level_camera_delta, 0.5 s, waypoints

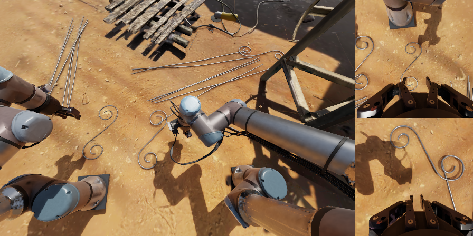R 60 701 213, 1 100 0, -38 0 93, 24. L -497 575 237, -1 100 4, -100 -2 5, 60. Camera 788, 3 92 38, 100 -3 0

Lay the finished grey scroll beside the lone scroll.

R701493520500559500501 L496486500501491500501
